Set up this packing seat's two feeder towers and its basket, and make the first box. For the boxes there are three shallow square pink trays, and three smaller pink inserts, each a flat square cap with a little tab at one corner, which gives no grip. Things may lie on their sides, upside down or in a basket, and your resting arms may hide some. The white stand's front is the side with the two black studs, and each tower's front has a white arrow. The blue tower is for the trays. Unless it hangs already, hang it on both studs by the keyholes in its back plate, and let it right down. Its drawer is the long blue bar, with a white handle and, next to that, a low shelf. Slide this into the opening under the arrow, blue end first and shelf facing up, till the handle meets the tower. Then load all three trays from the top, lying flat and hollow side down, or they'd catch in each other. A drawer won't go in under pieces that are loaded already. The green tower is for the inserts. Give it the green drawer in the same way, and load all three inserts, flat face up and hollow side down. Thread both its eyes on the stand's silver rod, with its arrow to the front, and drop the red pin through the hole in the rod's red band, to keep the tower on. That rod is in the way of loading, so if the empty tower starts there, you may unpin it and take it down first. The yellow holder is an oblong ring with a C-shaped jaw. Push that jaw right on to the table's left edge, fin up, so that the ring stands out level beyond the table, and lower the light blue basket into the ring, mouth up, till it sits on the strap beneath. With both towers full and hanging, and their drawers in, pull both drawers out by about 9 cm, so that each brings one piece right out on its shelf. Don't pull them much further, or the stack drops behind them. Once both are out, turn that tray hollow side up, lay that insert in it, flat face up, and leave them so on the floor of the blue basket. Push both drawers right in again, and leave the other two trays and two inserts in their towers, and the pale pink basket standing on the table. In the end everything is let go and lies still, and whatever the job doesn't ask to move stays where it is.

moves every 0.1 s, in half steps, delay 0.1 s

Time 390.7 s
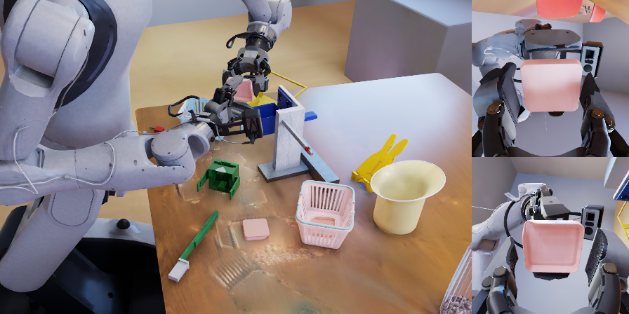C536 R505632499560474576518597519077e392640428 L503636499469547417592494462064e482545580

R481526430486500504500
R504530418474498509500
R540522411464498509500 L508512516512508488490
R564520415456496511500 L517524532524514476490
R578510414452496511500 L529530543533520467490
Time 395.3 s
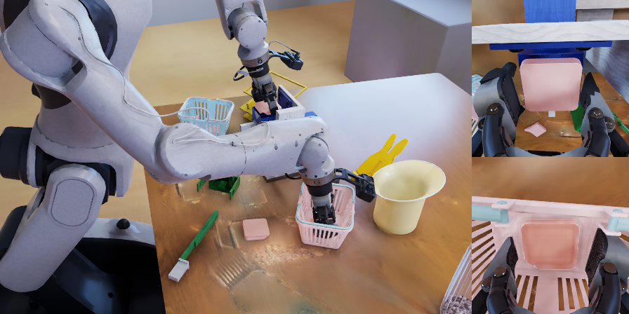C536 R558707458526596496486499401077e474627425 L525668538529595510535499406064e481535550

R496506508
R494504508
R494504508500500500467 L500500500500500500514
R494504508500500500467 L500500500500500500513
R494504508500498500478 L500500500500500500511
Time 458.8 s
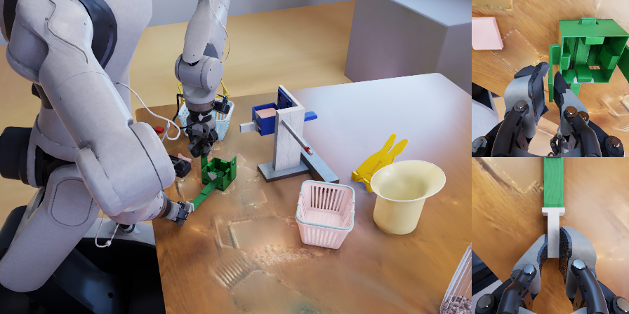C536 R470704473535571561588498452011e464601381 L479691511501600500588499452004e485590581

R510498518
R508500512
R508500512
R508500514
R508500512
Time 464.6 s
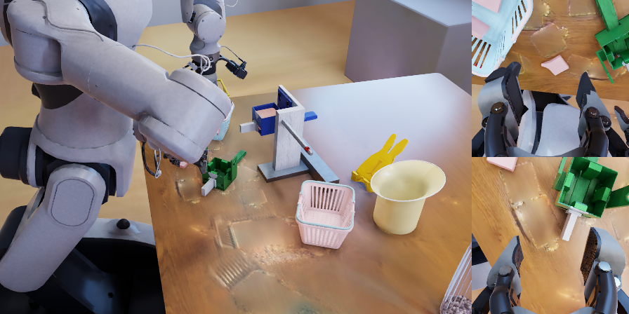C536 R473681497515584552599487494068e485587401 L481673544501600498537498407055e467568610

R479446564472442489500 L506556614504552500500
R481462564474444487500 L506564616504554502500e500450490
R481492562472444489500e530478619 L504554600506542502500e512460482
R481510562472444489500e521494626 L506540582508530500500
R479534564472446491500 L505520538504514500500
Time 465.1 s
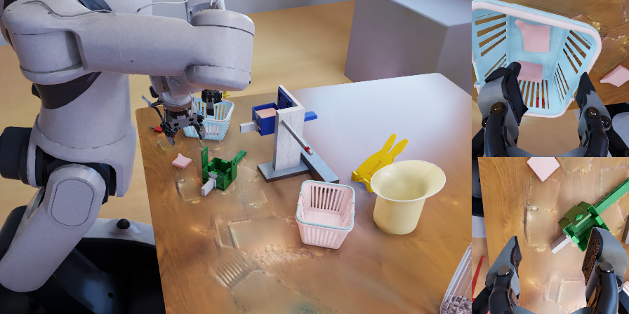C536 R467675510501595531588484546069e494577429 L482686566500600498498498400055e465559611

R475550563472446491500 L502506518
R475566561470446491500
R475572561470446491500
R479564554474454493500e462564605
R481554546480460492500e462574575
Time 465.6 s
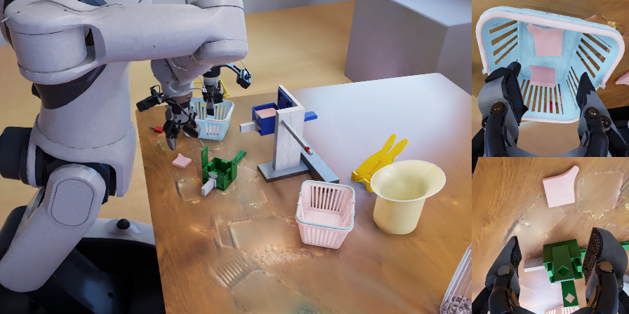C536 R463690523500600505556496583069e492582458 L482687568500600500496500400055e466558610

R483532528490480498500
R488512512
R500502500
hold
hold
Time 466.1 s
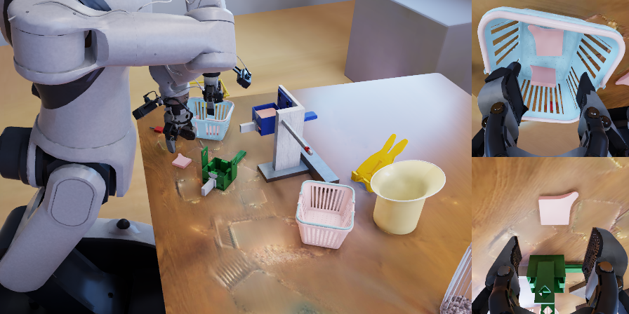C536 R461694527500600501548499588069e488591465 L482687568500600500497500400055e467560610

R502524502 L498524502498494500500
R504548504 L498550504498490500500
R500560502e484572488 L492564504500492502500
R498556500e484578480 L492558500
R490540498 L494540498
R494524500 L496532498
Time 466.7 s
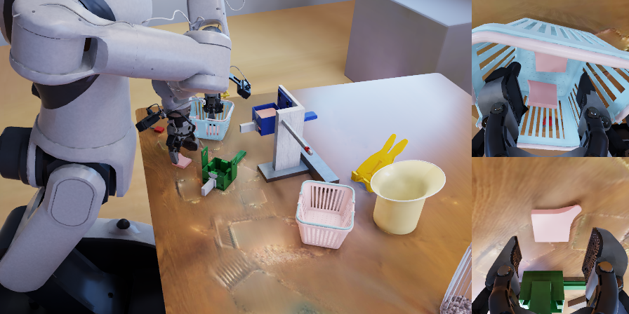C536 R461705527501600500548499588069e485601464 L482699569500600500501500400055e470567608

R498516500 L498530498
R498514500e490538482 L498528498
R498510502e490542478 L498524498
R494510500 L498520498
R498506500 L498512498
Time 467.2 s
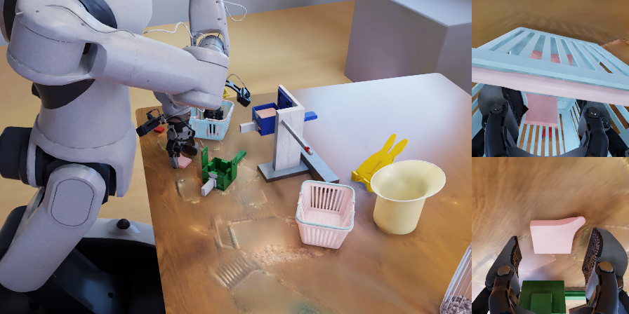C536 R461708527500600500548500588069e483608461 L482705569500600500501500400055e472572606

L498510498
Re494522486 L498512498
Re492526484 L498514498
R496502500 L498516498
L500510498
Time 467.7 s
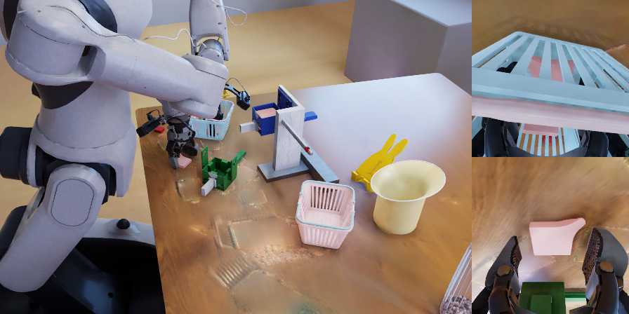C536 R461708527500600501548499588070e482611460 L482707569500600500501500400055e472574606

L498506498
L498504498
R500500500500500500460 L498504500498500500470
R500500500500500500460 L498504500498500500469
R502502498500500500467 L498504494498500500476
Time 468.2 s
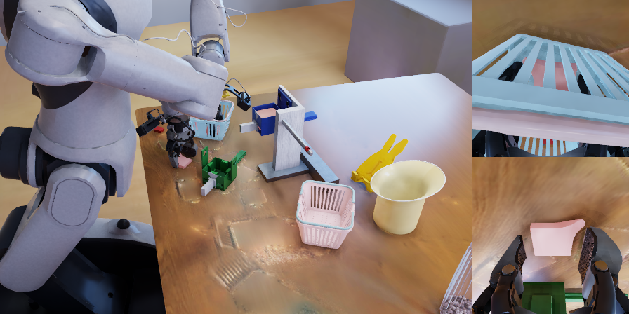C536 R461708528500600501548500588041e482611459 L482707571499600501503501400040e473574605

R500500500500500500485 L500500500500500500487
R500500500500500500487 L500500500500500500487
R500500500500500500487 L500500498500500500487
R500500500500500500487
R500470500 L498490494
R500440500 L496480488
R502450504 L496484490
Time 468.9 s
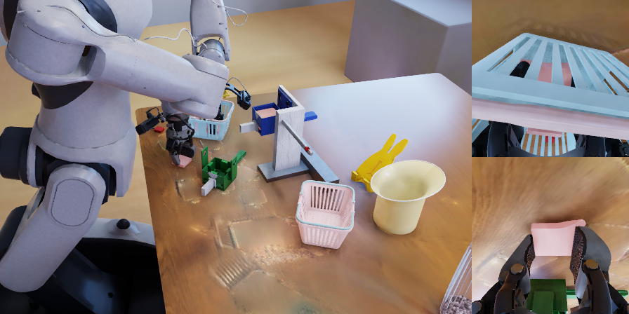C536 R460703527500600500548500588040e484609459 L482706570499600502502502400040e472572606

R504438504e514482486 L498466494
R502414498e522468486 L498446498
R518400492 L500432496
R540406477 L500432498
R557438463 L502440498
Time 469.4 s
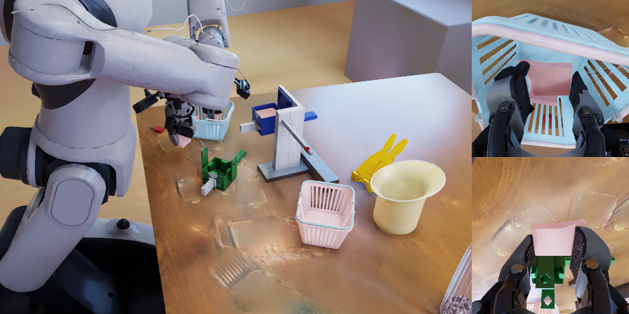C536 R465683524499600500548500588040e490599452 L482692569499600502503502400040e468563609

R561466459e529438455 L502448498
R559482457500500498490e523442460 L500454498
R565486455 L500460498
R561492453 L500464500e488466500
R559496453500498498490 L500466500e488466498
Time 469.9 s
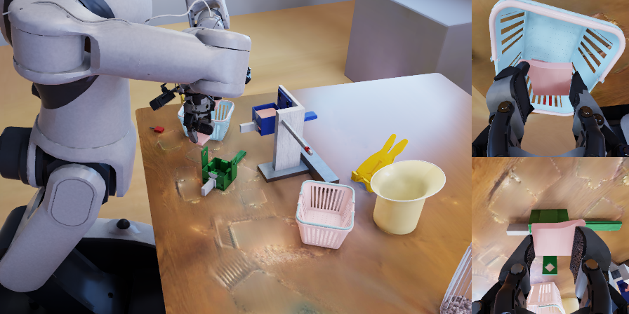C536 R479680514500600501548499588040e494590443 L482682569499600501503501400040e464556611

R535496471 L500478500
R526510479e504482484 L498492498
R524520482e504484490 L496500498
R532522475 L496500498
R524516480
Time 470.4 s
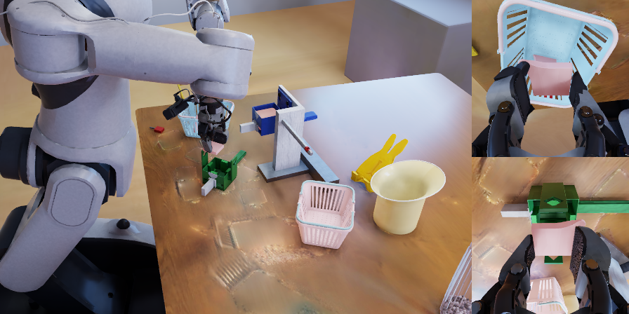C536 R487684508501600501547499588040e495588437 L482680569500600502503502400040e463553611

R510516490
R502518496e502490510
R498516500e502484516
R502512502
R502510502
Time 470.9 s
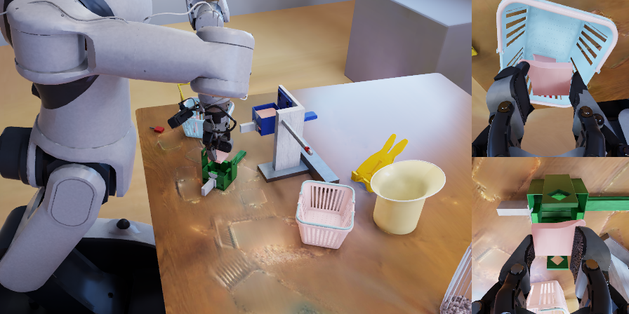C536 R489688506501600500547499588040e495587437 L482679569499600501503501400040e463553611

R498512502
R496512502e500488514
R496508504e502480518 Le506494494
Le506494492
R502496502
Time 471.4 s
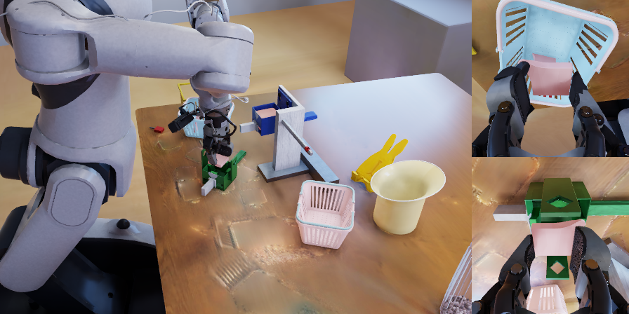C536 R489691506501600500547499588040e495587439 L482680569499600501503501400040e463552611

R498496502
R498496502
R498498502
R498498502
R496496504
R498496504
R498496502
R498498502
R498496504
R498496504
R498496502
R498506506
R498512508
R496514508502498502490
R496512506
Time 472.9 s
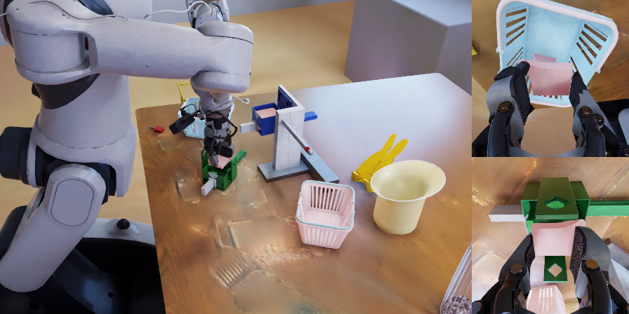C536 R489693507501600501547498588040e495587440 L482680569499600501503501400040e463552610

R498510504e500490514
R496510502e500486516
R500508504
R500508504
R498504504
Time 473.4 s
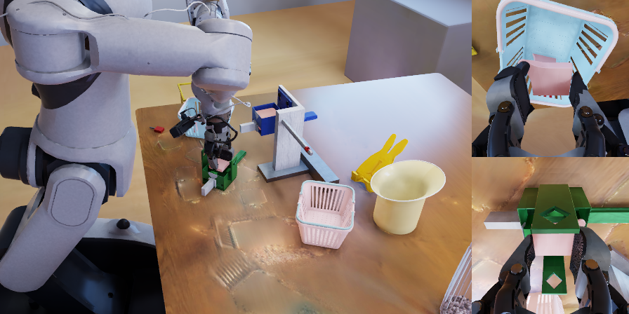C536 R489696507501600501547498588040e495587442 L482680569499600501503501400040e463552610

R496500502
R496498504502500500514
R496498504502500500513
R496498502500500500510
R496498502
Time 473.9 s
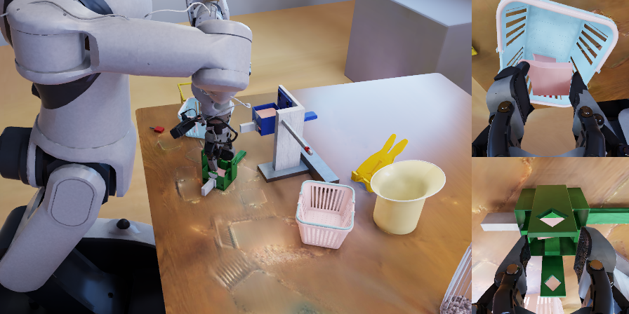C536 R489696507501600502547498588051e495587442 L482680569499600501503501400040e463552610

R496498502
R496498502
R496498502
R496498502
hold
hold
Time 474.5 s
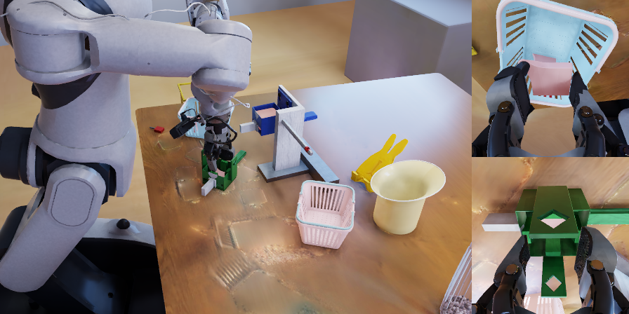C536 R489696507501600501547498588051e495585442 L482680569499600501503501400040e463552610

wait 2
R500468500
R500436500
R506410492502510508500
R508402480502522518500
R515410468505536526519
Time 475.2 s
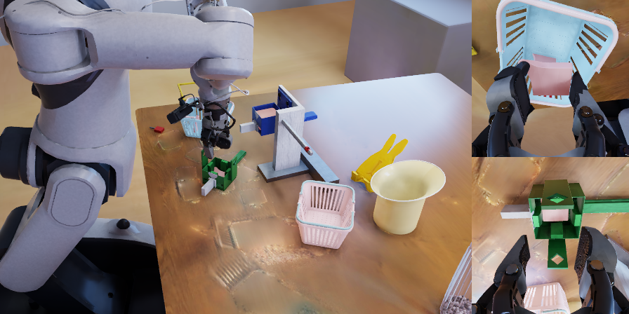C536 R487681506493600502553502584051e495578437 L482680569499600501503501400040e464552610

R515422460505544532519
R515430454505548536518 L503498470500510500490
R515428456505548536508 L507496440500518500490
R517428456505548534505 L508496410498524500490
R519430454505550534500 L510500396498524502490
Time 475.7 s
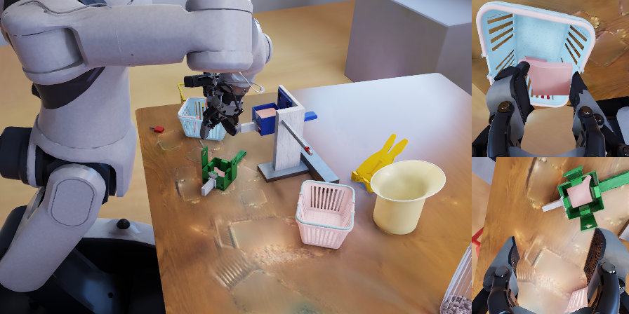C536 R487662496464592514579522558075e493567420 L483679559500600501493501400040e470552603

R517432452505550534500 L512500390500524502490e572506409
R517432452503548534500 L514502392500524500490e568502399
R515432452503548536500 L514500392500526500490
R517432454503548534500e463492427 L512500392500526500490
R517432452505548534500e458504421 L512502392500524500490
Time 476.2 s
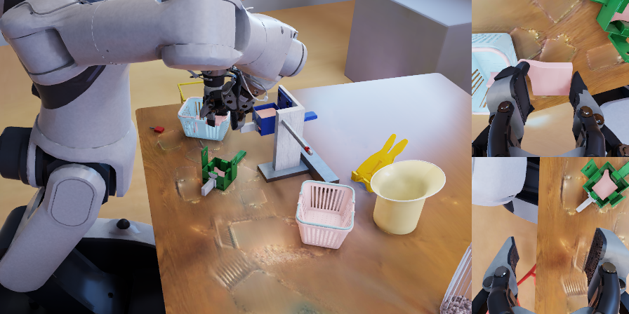C536 R489644486446577535584548523075e486560403 L486678532499600502472501404040e484554581

R513430456507550536500 L512502392500524502490
R513432454505550536500 L512520398500524500490e526512387
R511432454503548536500 L514540402498522500490e520524386
R511442460503542530500e447516435 L509556438500516500490
R509452466502534524500e451522441 L505562466502510500490
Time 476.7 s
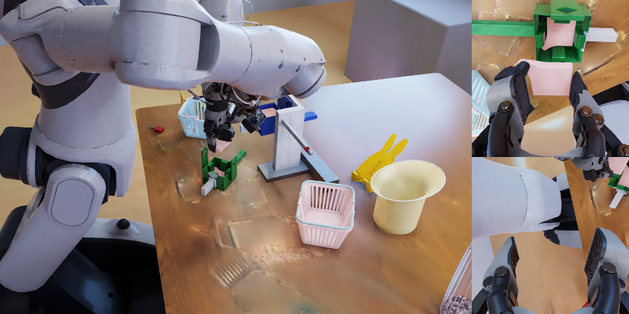C536 R491627476445558561568573492075e476560388 L489685508499600501454500411040e491559559

R504472482504520514500 L500540490
R502492492502506504500 L500514496
hold
hold
hold
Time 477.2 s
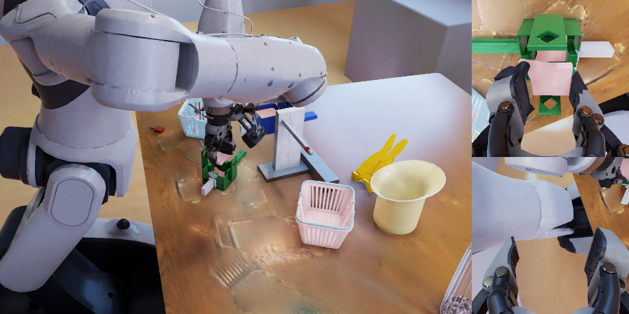C536 R491623474447553566563577489075e471562383 L489690507499600502452501412040e492564554

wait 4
L500510500
L500518502
L500520502500500498490
L502518502
L502512500
L502510500
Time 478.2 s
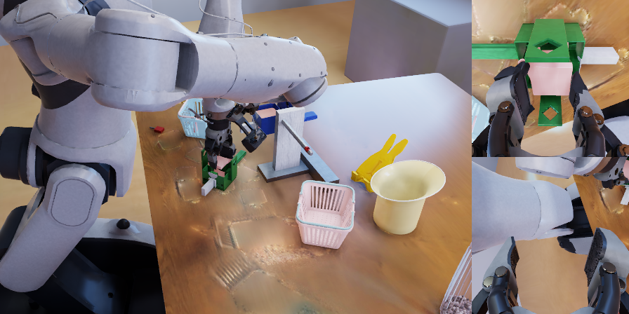C536 R491623473447553566563577489075e471562383 L489694507499600502452501412040e492567553

L502512500
L500514502
L500510502
L500504500
hold
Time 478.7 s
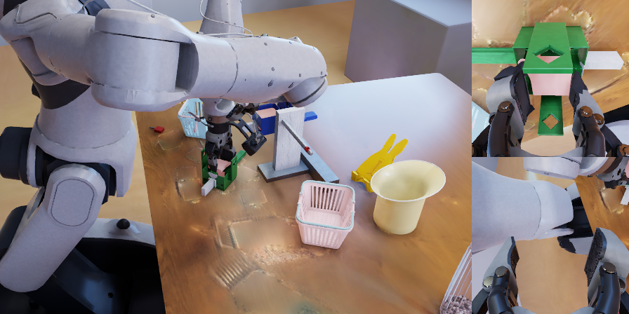C536 R491623473447553566563577489075e471562383 L489696507499600502452501412040e492569553

L502500500500500498514
L502500500500500498513
L500500500500500500510
hold
hold
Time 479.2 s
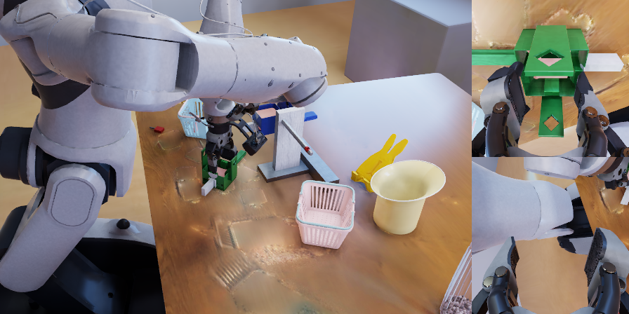C536 R491623473447553566563577489075e471562383 L489696507500600502452501412051e492567553

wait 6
L498468500
L498436500
L502420510496512500500
L500422520496526500500
L499452538496542500500
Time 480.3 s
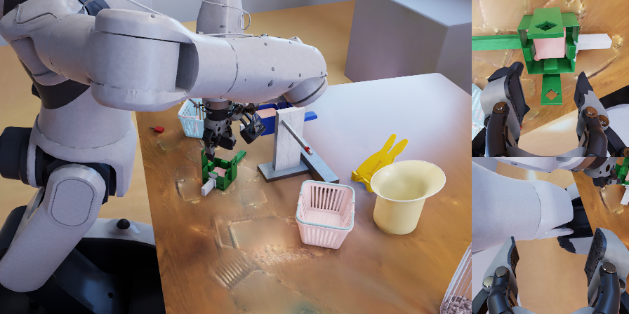C536 R491623473447553566563577489075e471562383 L488683509498600500444499417051e490558556

L495482546494554502500
L491498556494558502500
L493498556494558502500
L493498556494556502500e488466494
L493498554494556502500e488468492
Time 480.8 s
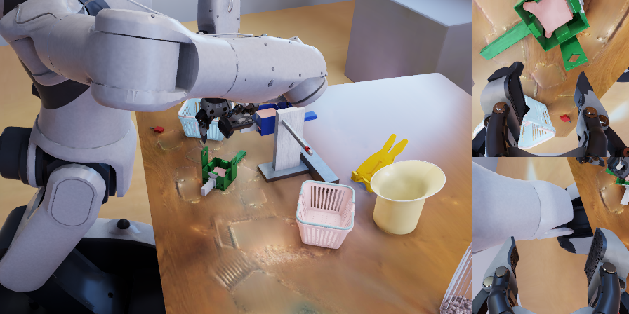C536 R491623473447553566563577489075e471562383 L485681520494600494410492457051e488547558

L491500554496558502500
L491500552496556502500
L491500550494556502500
L491498552494558502500
L491498552494558504500
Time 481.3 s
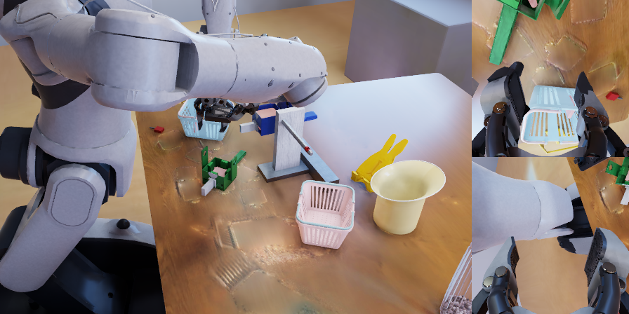C536 R491623473447553566563577489075e471562383 L482681532488599493401489510051e486542558

L491498550494556504500
L491500550492556502500
L489500550492558504500
L487500550494556504500e498494488
L491498550494556504500e498494482
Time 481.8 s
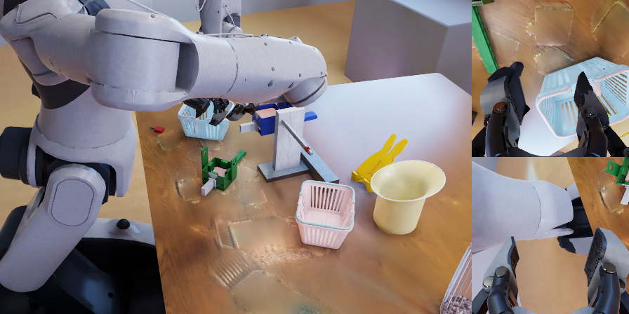C536 R491623473447553566563577489075e471562383 L479681544481598494421488560051e485541558

L491498550494558504500
L491500550494558502500
L491500550492558502500
L487498550494558504500
L487498550494556504500
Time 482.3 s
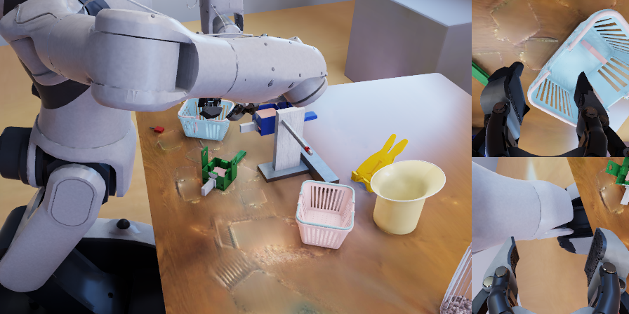C536 R491623473447553566563577489075e471562383 L477681557477597500464491593051e485541554

L487500548494556506500
L485500550494558506500e501508474
L487500550494558504500e501508474
L489500546496548502500
L489500536496540504500
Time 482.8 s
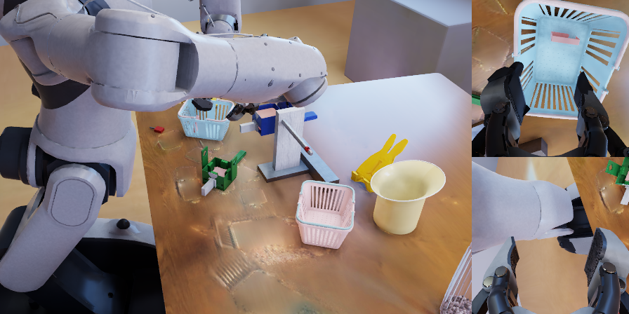C536 R491623473447553566563577489075e471562383 L475681568475597507515497599051e485542550

L490500520498520504500
L496498508
hold
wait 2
L496526502
L492550504498498498500
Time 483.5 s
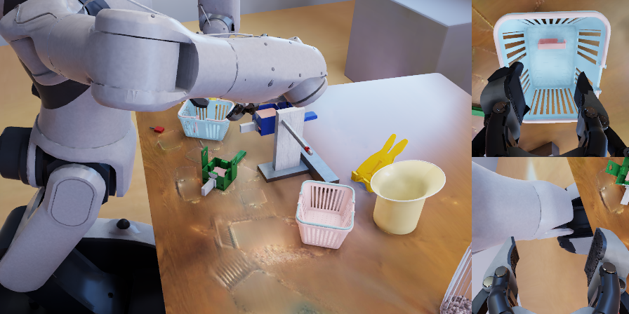C536 R491623473447553566563577489075e471562383 L474683571475596508524498597051e486545549

L486562504
L486556504
L490540502
L492532502
L492530502
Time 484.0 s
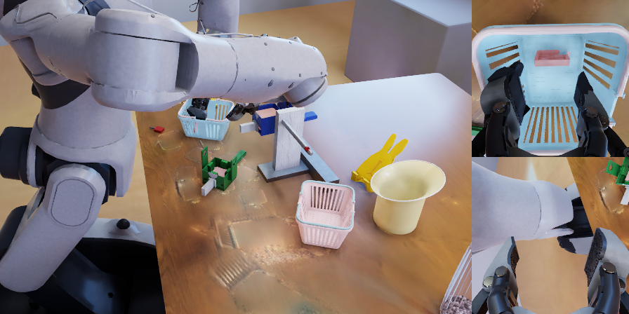C536 R491623473447553566563577489075e471562383 L471694571475597507523499597051e490555551

L492526502
L494522502
L496518502
L498512502
L498510502
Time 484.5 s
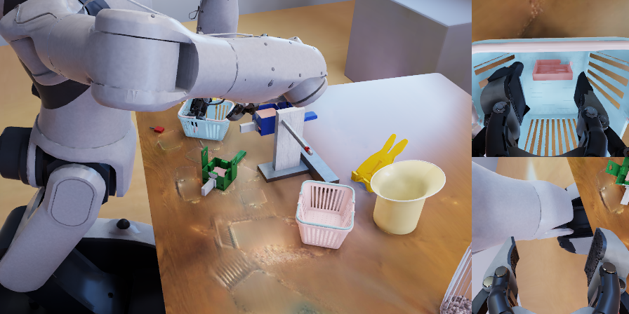C536 R491623473447553566563577489075e471562383 L470699572475596507523499597051e491560552

L498512502
L498514502
L498512502
L500508502
hold
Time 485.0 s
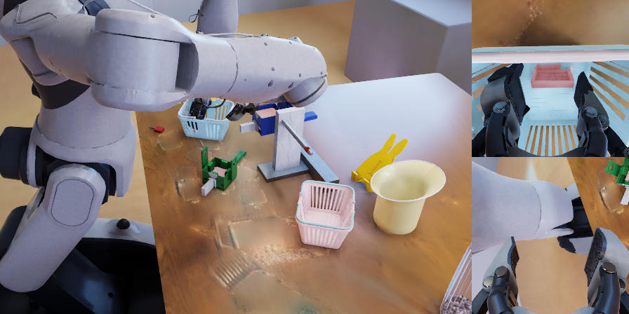C536 R491623473447553566563577489075e471562383 L469702572475596507523499597051e491562552

L500502502500500498475
L500500502500500498475
L498500500500500500483
L498500500500500502483
L498500500500500500483
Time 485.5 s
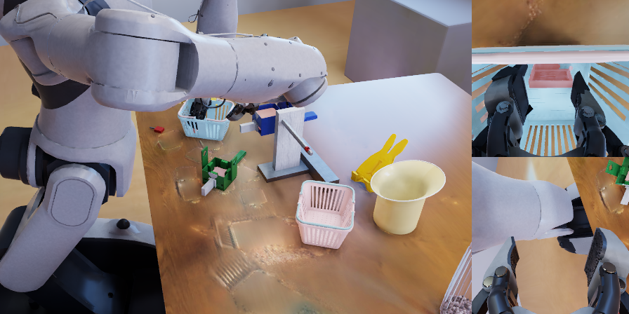C536 R491623473447553566563577489075e471562383 L470702572475597507523499597043e491563552

hold
hold
hold
hold
L506472500
L514444498
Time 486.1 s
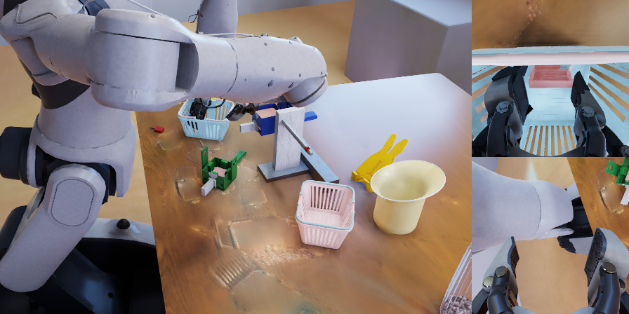C536 R491623473447553566563577489075e471562383 L469700572475597507523499597043e491560552

L522430496
L524428496
L518446496
L522448492498502496490
L524440484498506496490
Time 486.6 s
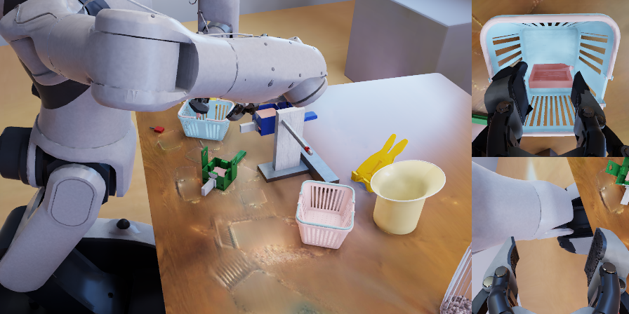C536 R491623473447553566563577489075e471562383 L474685571476597507523499597043e486545550

L526442485500506494490
R510504520498502502494 L532450475498510488490e470444497
R521506538494504502494 L537450465496516484490e466442497
R523506548490504502500 L543450457494518482490
R527506555490504504500 L543450459494518482490
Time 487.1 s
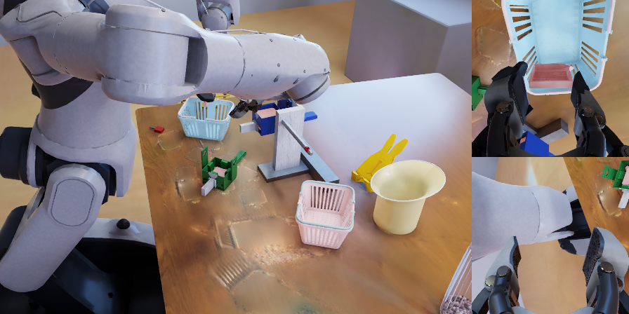C536 R495624479448555565561577484070e476561388 L482672564487599506533499594043e479532548

R531508565490506504500 L543450459496520480490
R533510569488506504500 L543448459496520480490
R531508569490504504500 L543448459496520480490e458452509
R533510569492504504500 L543450459496518480490e458456519
R533510569492504504500 L543450455494518482490
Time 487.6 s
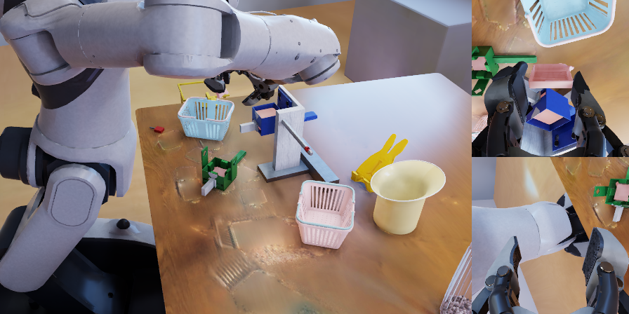C536 R503626495449558564557578474070e485560402 L492660554504600503548495588043e469520545

R533510569494504504500 L543450457494518482490
R531510569494504502500 L543450457494518480490
R531512567494504502500 L541450457496520480490
R529508567496502504500e525530566 L539450459496520482490e462472509
R527508561498502504500e521534560 L537454463496518482490e468478515
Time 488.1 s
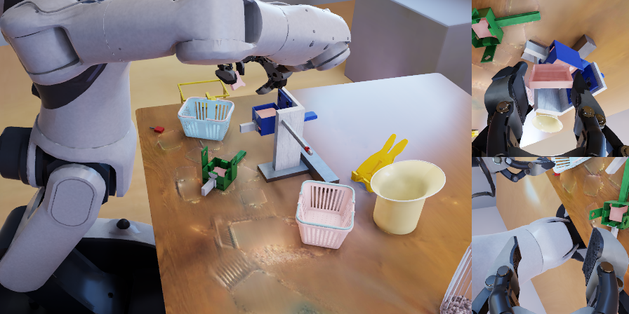C536 R513628513450559563553579468070e493564418 L504646543522598496562490578043e459512546

R523508556 L531462469496514486490
R519506544500502502500 L523470474496510488490
R511504530 L518480482498506492490
R508504524498502502500 L514484486498506494490
R508504522 L512484488500506494490
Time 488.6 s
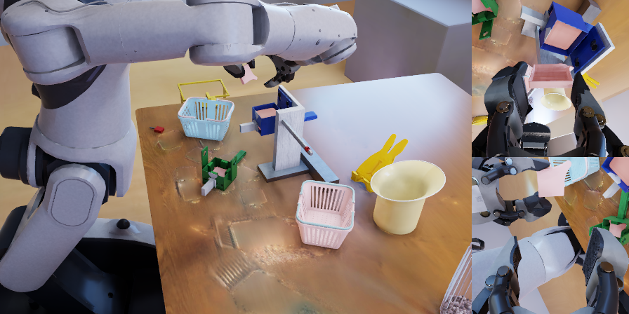C536 R517629520450559564551579467070e495568427 L508641539528596492566487574043e455509547

R506502520 L514484488498506494490
R506502518 L512488490498504496490e494496510
R506502516500500502500 L510490492500504496490
R504502516 L510488492
R504502514 L510488492498504496490
